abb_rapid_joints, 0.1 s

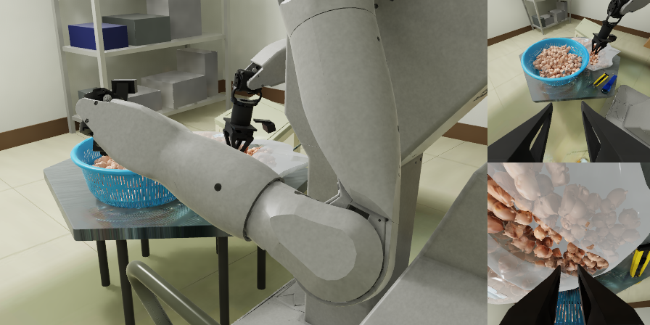R joints -66 -51 103 104 115 53 0, 483 -139 69, 10 16 -98, -88 48 -1, 28. L joints -32 20 26 -130 0 30 68, 358 290 240, 55 -65 -53, -76 -65 0, 46. Camera -439 855 571, 62 -69 -36, -75 -66 -1
T_ROB_R: MoveAbsJ [-66.2,-50.9,103.1,103.8,114.8,53.1,0.4], vmax, fine, tool0;
T_ROB_R: g_MoveTo 27.7;
T_ROB_L: MoveAbsJ [-31.5,20.3,26.0,-130.0,0.3,30.3,67.6], vmax, fine, tool0;
T_ROB_L: g_MoveTo 46.2;

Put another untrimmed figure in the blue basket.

T_ROB_R: MoveAbsJ [-63.8,-50.4,103.2,101.9,115.3,52.5,0.2], vmax, fine, tool0;
T_ROB_R: g_MoveTo 27.5;
T_ROB_L: g_MoveTo 47.3;
